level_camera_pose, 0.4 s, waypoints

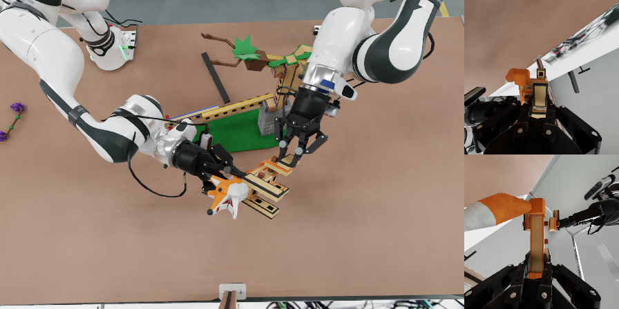R 5 648 169, 88 -14 -46, 24 -71 66, 31. L 124 640 219, -33 52 -79, 79 -30 -53, 31. Camera 1046, -2 94 34, 100 2 0
R501662292588486454524429566031 L531660305467552421579470447031

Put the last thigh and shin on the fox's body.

R501662292588487454524429566000 L531661305466552421579470446000
